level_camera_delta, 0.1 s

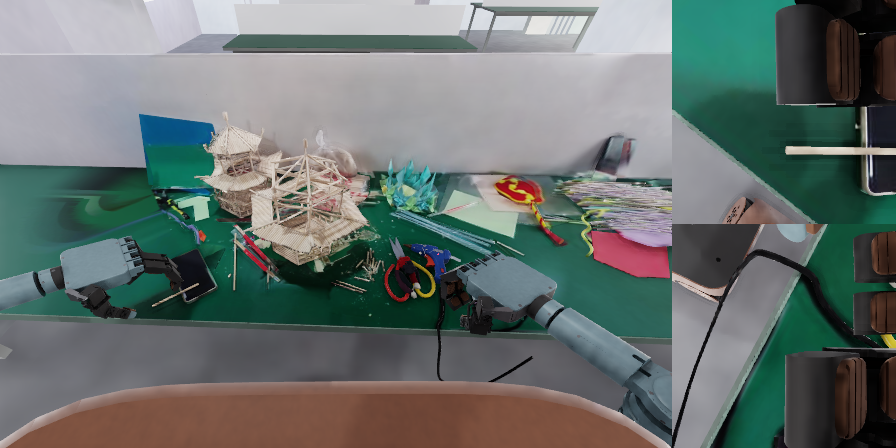R 247 501 268, -3 98 -19, 1 -19 -98, 24, tips -73 -78 104, -73 -110 110, -51 -122 109, -14 -81 62, 5 -92 53. L -413 530 315, -7 99 -12, 48 14 87, 77, tips -75 67 112, -90 156 115, -67 169 112, -12 82 61, 8 91 52. Base. Camera 596, 0 70 72, 100 0 0

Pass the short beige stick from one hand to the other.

R500500500500500500499t500501501r500500500 L500502503503493501501i500500500m500500500r500500500l500500500 B500500499
